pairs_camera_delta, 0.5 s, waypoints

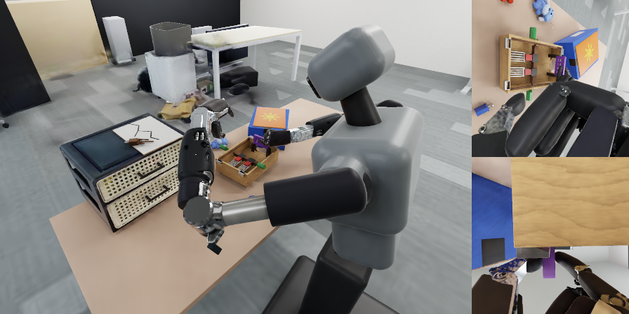R 113 -78 1096, -73 -10 68, -65 43 -63, 9, tips 23 33 157, 9 50 147, -2 34 79, -16 33 80, -26 24 71. L -27 -105 819, 27 19 95, 38 -92 8, 60, tips -23 2 164, -11 75 149, 2 34 81, 17 33 81, 27 23 72. Camera 679, 0 -81 -59

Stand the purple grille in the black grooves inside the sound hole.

R: position x=+1 y=+8 z=+5 rotation rx=+0.3 ry=-0.2 rz=+0.2 grip=-9 thumb thumb_x=+0 thumb_y=+0 thumb_z=+0 index index_x=+0 index_y=+0 index_z=+0 | L: position x=+0 y=+0 z=+0 rotation rx=-0.2 ry=+0.0 rz=+0.0 grip=+6 thumb thumb_x=+0 thumb_y=+1 thumb_z=+0 index index_x=+0 index_y=+0 index_z=+0 middle middle_x=+0 middle_y=+0 middle_z=+0
